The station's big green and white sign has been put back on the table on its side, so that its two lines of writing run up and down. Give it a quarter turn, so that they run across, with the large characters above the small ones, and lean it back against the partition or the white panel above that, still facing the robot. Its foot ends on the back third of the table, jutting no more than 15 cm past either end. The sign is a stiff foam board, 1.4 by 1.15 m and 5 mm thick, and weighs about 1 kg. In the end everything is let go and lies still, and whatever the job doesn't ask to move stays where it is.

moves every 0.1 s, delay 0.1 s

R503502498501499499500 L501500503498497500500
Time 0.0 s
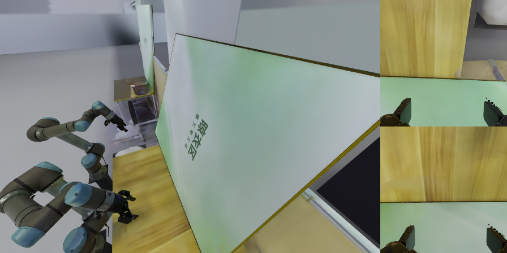C538 R429694322543588518459502591088 L353698490540590519456501590087

R505505497 L502501506496495500500
R513511492504497497500 L505501515491487500500
R518516489506496496500 L507501522488482500500
R526522483509495494500 L510502531483474500500
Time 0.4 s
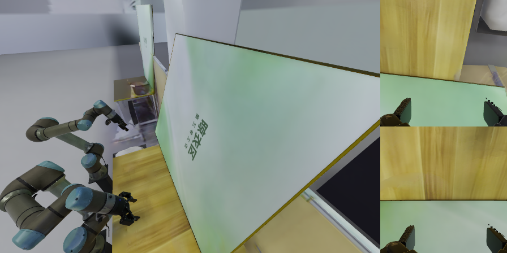C538 R433698320545586523456499590088 L354699495537591516444509582087

R529524482509494493500 L511502534481472501500
R532527480509494492500 L513503537480470501500
R532527480509493493500 L513503537480470501500
R532528480510494493500 L513504538480470500500
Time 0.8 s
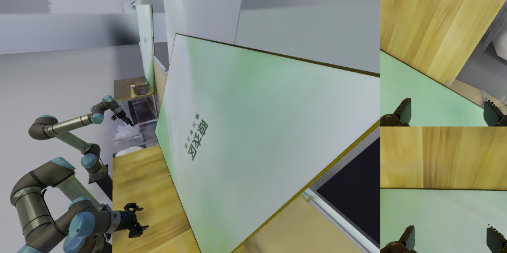C538 R443706314550579535450494586088 L357700506533594507421523557087

R533528479510494493500 L513503539479470500500
R533530479510494493500 L513503540480470500500
R534530478509493493500 L513503541480470501500
R535531477509493493500 L514503542480470501500
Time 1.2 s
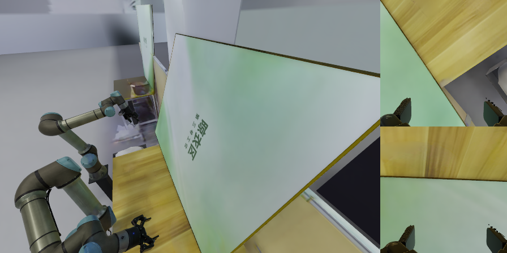C538 R456718306553568550441487580088 L362701522533594494406533510087

R536532477509494493500 L515503544479470501500
R538533476510494493500 L515503545480470500500
R538534476510494493500 L515504546480470500500
R540534474510493492495 L516504548480470500495
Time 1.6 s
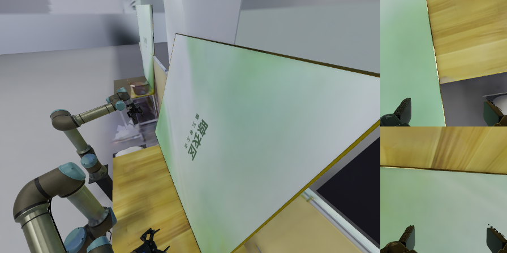C538 R470730298554557562434483573088 L367702539537591483411530467087

R541535473509494492495 L517504550479470501495
R543537471509494493495 L517504552479470501495
R544538471509494493500 L518504553480470501500
R546540470510493493500 L519504556480470500500
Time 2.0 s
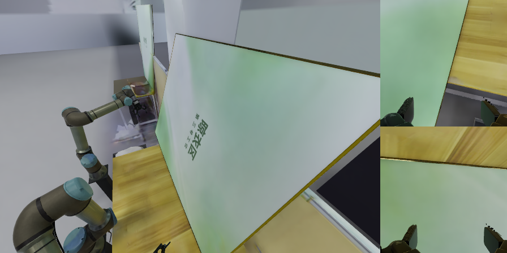C538 R483742289553545571427482566083 L373703555544587476428518433082

R548542469510493493500 L520504558480470501500
R550544468510494493500 L520505561480471500500
R551545468509494493500 L520505562481471501500
R546541470508495494500 L518505557483475500500
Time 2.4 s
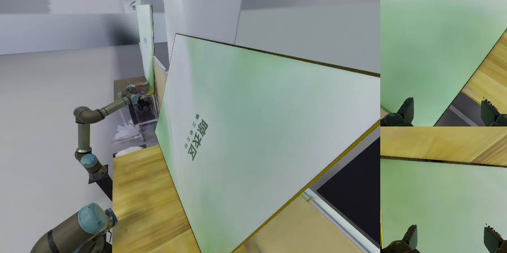C538 R503759277550529581420480556083 L380705579555580473462495408082

R542537473506495495500 L517505551485479501500
R529526482504497497500 L512504536490486500500
R520518488503498497500 L508503524494491500500
R508507496 L503501510498496500500
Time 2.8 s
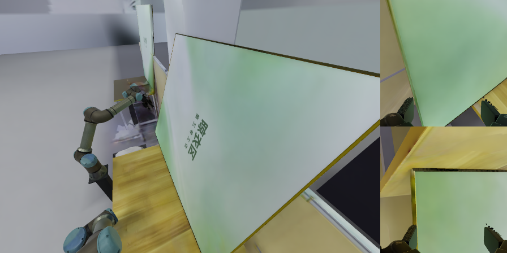C538 R514769269548522585417481552083 L385706593559576474481482403082

R504503498 L501500505
hold
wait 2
R507503504 L505510502
R513507507 L509519504
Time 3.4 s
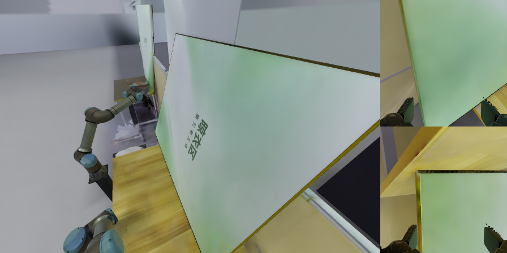C538 R516770269548521586416481551083 L385707595560576475484481403082

R525513517499501501500 L525529506499499499500
R532517525 L537532506
R532517531 L545526503
R528516530 L543518501
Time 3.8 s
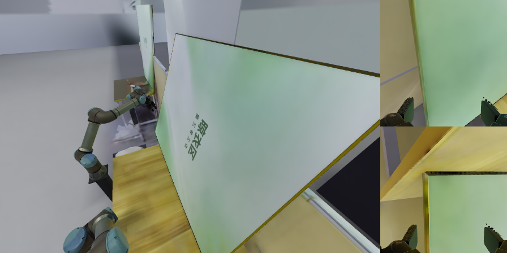C538 R525775275548522585417481552083 L394716597561575475484480403082

R519510521 L531509500
R513508515 L522507500
R505503506 L509503500
R503501503 L505501500
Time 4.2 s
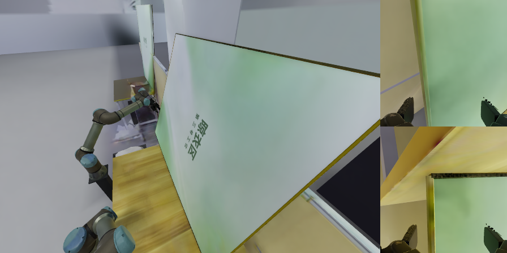C538 R532779283548522585417481552083 L405720598561575474484480403082

hold
hold
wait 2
R501500500500500500460 L502502500500500500460
R502500501500500501460 L503502500500500500460
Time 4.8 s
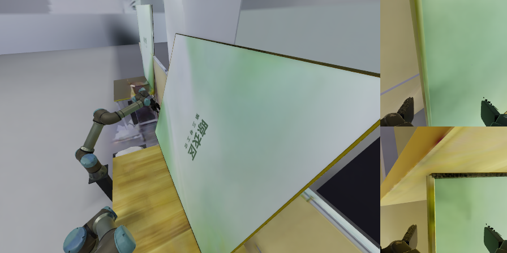C538 R532779283548522585417481552083 L405720598561575475484480403080

R502500501500500500460 L502501500500500500460
R501500501500500500460 L501500500500500500460
R500501500500500500460 L501500500500500500460
R500502500500500500460 L503500498500500500461
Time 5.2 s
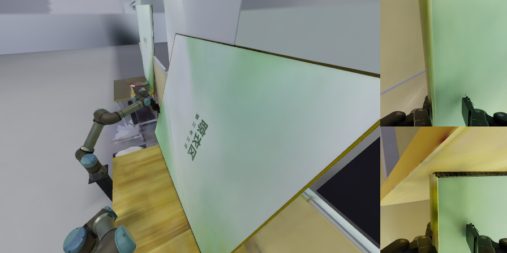C538 R533779282548522585417481552037 L405721599561576475485480403035

R499501502500499501463 L502499499499500500464
R500501499500499500463 L502500498499500500464
R500501499500500500463 L502499498499501500464
L502499498
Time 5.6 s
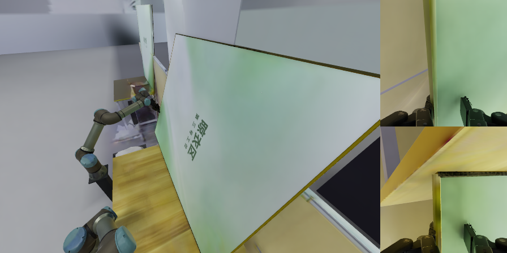C538 R533779282548522585417481552036 L405721599560576475485480403035

L501499499
hold
hold
hold
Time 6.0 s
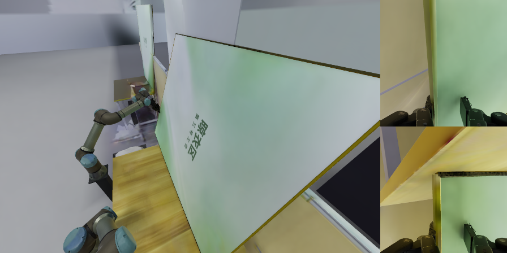C538 R533779282548522585417481552036 L405721599560576475485480403035

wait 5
R502497498 L501495502
R505492495 L501490505
R507483496499500499490 L500486505
R507477499499499499467 L499485505500499499467
R506467502498499498473 L496488504499499498467
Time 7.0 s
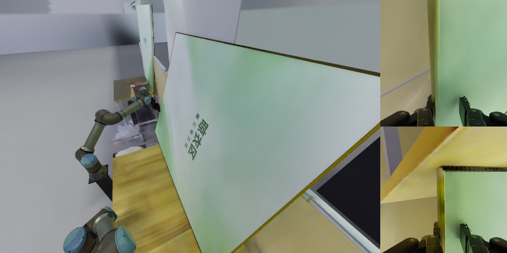C538 R535776281548522585417480552027 L406718600560575474484480403033

R507459503498499498473 L493491505498499498467
R506450504496499498474 L487498505497499498490
R506446505495499498490 L484502505496498498490
R505440507494498497490 L480508506495498498490
